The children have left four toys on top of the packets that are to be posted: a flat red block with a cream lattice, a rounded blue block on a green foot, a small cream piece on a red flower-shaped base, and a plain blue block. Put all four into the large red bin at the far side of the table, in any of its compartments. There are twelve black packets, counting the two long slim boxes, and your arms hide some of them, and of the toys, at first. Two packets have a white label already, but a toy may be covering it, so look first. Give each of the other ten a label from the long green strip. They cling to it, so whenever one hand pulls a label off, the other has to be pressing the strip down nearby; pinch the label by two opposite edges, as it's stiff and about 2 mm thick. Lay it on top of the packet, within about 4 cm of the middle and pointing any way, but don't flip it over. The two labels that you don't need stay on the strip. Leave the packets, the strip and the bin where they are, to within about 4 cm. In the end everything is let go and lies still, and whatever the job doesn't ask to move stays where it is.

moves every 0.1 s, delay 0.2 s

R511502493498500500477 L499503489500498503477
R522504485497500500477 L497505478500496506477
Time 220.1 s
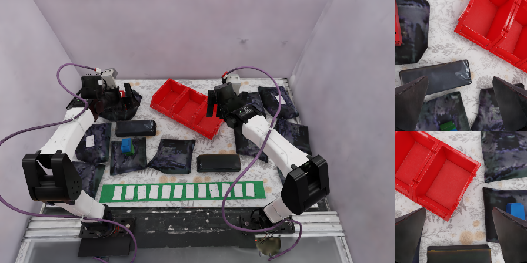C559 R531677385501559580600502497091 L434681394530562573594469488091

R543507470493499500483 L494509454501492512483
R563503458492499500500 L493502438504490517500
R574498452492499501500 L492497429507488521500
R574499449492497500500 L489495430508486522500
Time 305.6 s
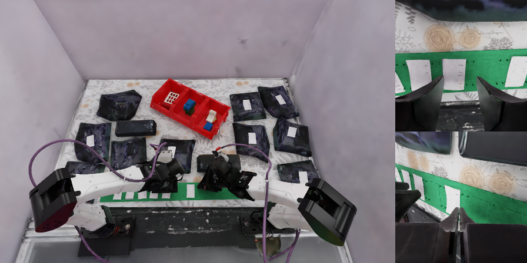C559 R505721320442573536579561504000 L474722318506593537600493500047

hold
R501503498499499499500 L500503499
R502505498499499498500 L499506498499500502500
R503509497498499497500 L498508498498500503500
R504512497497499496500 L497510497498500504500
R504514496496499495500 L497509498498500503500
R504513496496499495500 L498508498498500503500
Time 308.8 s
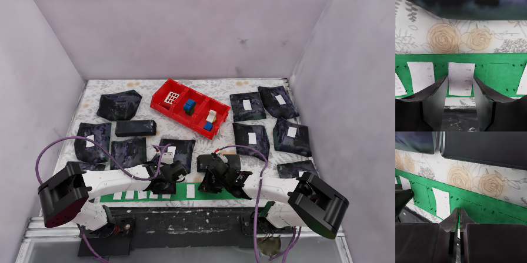C559 R506726320445577533582558501000 L472725316498594533600502500037

R505506496498500497500 L481431534
R505506496498499497500 L465448550
R504500498499500498500 L451473562498502503490
R502495499500500500500 L450485565497505504490
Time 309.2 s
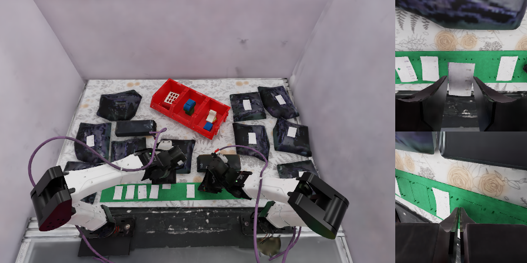C559 R506726320445577533582558501000 L471708327501594535600497505037

R501490500502499502500 L459488569498509502490
R499485501503499503500 L466488574500510500490
R498480502505499505500 L469487578502511498490
R495476504506499507500 L469486580503510498490
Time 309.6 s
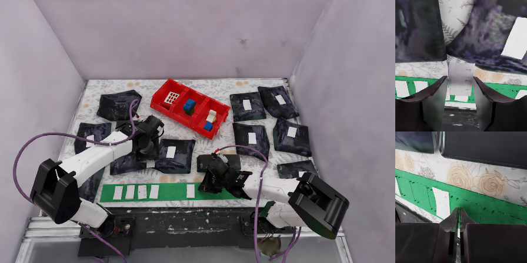C559 R507726319446577533582557501000 L453708348495595530600503509037

R494473505507499508500 L469485581504509498490
R494472505506499507500 L468485581504509498490
R493462504504499504500 L468488578503508498490
R492451503502499502500 L468489574503508498490
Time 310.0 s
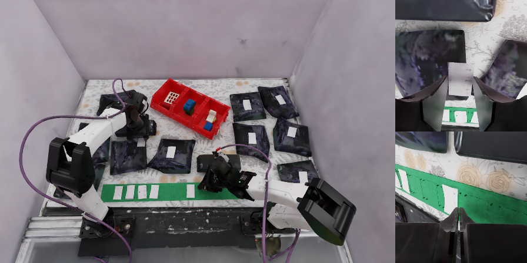C559 R506720320442573536579561504000 L441708373496595530600502507037

R474454503501500501500 L477500551501507499490
R459463502500500501500 L487508529500507499490
R451488499 L498514508499506499490
R451505500496502498500 L505514504501505498490
